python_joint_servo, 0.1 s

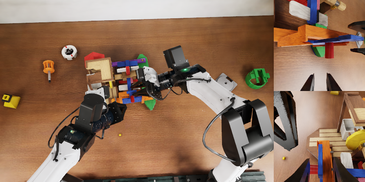R joints 20 106 69 -27 -58 -60, 324 22 159, -10 87 -48, 99 11 -1, 26. L joints -25 64 30 -8 17 -48, 268 69 141, 52 -56 -64, 6 -73 68, 15. Camera 19 32 914, 37 -2 -93, -4 -100 0
right.servo_j([0.348, 1.855, 1.207, -0.476, -1.019, -1.055])
right.gripper.move(0.026)
left.servo_j([-0.432, 1.123, 0.529, -0.143, 0.295, -0.835])
left.gripper.move(0.015)

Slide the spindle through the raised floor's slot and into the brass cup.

right.gripper.move(0.028)
left.servo_j([-0.305, 1.060, 0.439, -0.131, 0.325, -0.676])
left.gripper.move(0.036)
